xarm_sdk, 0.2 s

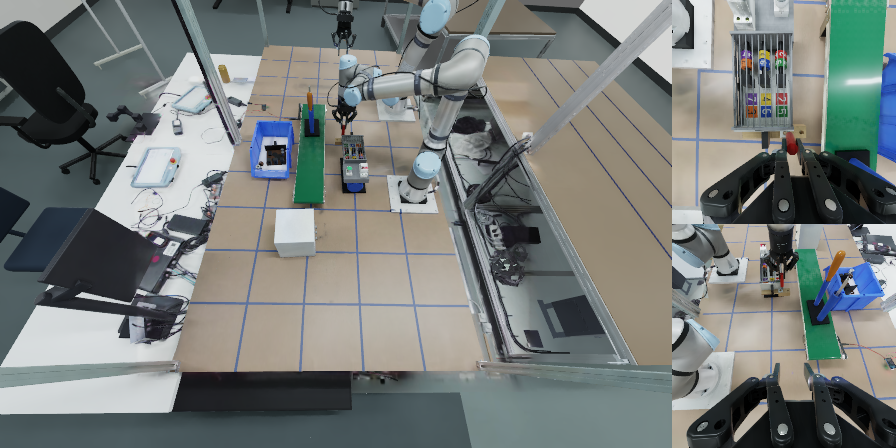R 395 -345 352, 2 47 -88, 100 -3 0, 40. L 384 64 191, -1 10 -99, 100 5 0, 18. Camera 461 1142 1032, -4 -49 -87, -100 0 5
right.set_servo_cartesian([395.1, -344.9, 352.1, 180.0, -27.8, 88.2])
right.set_gripper_position(386)
left.set_servo_cartesian([384.0, 64.1, 190.6, -179.8, -6.0, 92.6])
left.set_gripper_position(170)

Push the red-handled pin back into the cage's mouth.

right.set_servo_cartesian([395.0, -344.8, 352.1, 180.0, -27.7, 88.2])
right.set_gripper_position(383)
left.set_servo_cartesian([379.0, 63.1, 191.5, -180.0, -5.9, 92.7])
left.set_gripper_position(1)
